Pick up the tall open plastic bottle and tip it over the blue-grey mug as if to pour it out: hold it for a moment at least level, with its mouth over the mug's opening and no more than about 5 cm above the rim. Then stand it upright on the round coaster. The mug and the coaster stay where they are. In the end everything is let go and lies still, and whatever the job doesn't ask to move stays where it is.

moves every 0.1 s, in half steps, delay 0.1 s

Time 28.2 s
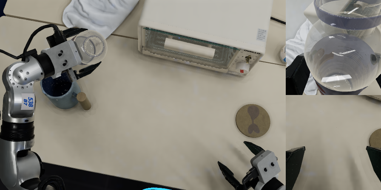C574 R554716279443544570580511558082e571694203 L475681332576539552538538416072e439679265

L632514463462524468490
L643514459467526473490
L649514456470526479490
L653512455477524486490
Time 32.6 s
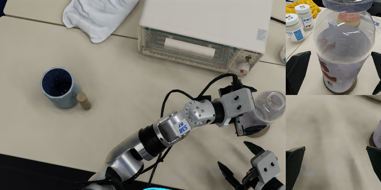C574 R554716279443544570580511558082e571694203 L566696302593532517518500402081e489691271

L442472480
L470484489
L485494494
L492502503
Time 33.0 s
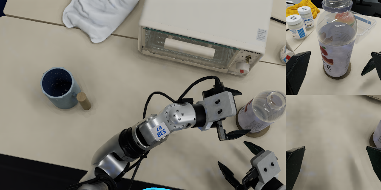C574 R554716279443544570580511558082e571694203 L558692298594532516516501401081e482694271

L496502503
L497504505
L495504505
L497504505
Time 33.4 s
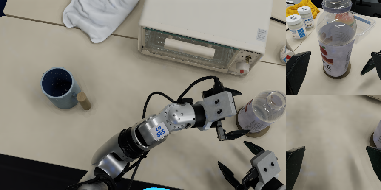C574 R554716279443544570580511558082e571694203 L557691298594531516516500401081e482694271

L498504502
L498504502
hold
hold
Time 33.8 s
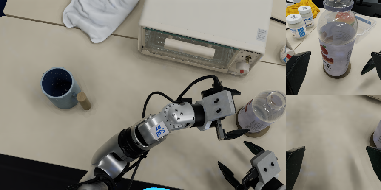C574 R554716279443544570580511558082e571694203 L557692299594532516517499401081e482694271

hold
hold
hold
hold
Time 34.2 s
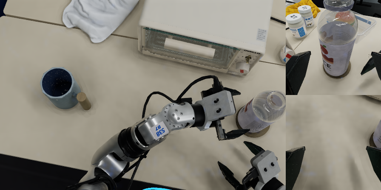C574 R554716279443544570580511558082e571694203 L557692299594532516517499401081e482694271

hold
hold
hold
hold
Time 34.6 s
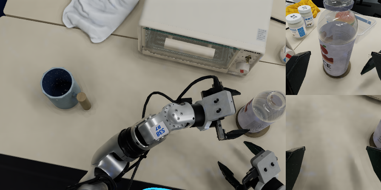C574 R554716279443544570580511558082e571694203 L557692298594532516517499401081e482694271

hold
hold
hold
hold
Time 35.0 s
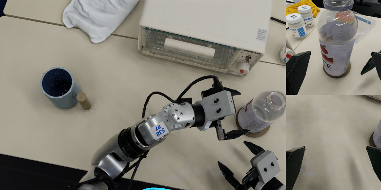C574 R554716279443544570580511558082e571694203 L557692298594532516517499401081e482694271

done
